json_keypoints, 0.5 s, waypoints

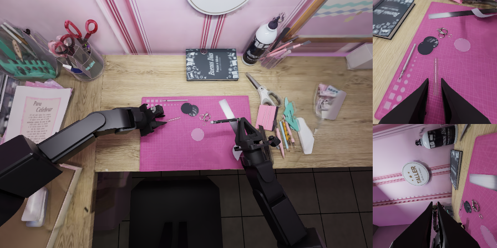R 470 -248 132, 97 23 2, -2 17 -98, 9. L 500 24 38, 18 -68 -71, -97 -26 0, 25. Camera 368 -53 613, 19 -2 -98, -1 -100 2
{"right": {"points": [353.5, -276.5, 129.5, 470.5, -250.9, 146.6, 469.9, -245.9, 117.6]}, "left": {"points": [477.6, 105.5, 123.4, 477.8, 18.0, 38.2, 521.4, 29.7, 38.3]}}

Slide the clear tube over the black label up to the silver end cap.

{"right": {"points": [353.5, -276.4, 129.4, 470.4, -250.0, 141.8, 470.0, -246.6, 122.1]}, "left": {"points": [479.1, 101.3, 105.6, 477.7, 14.0, 20.1, 522.3, 25.8, 19.8]}}
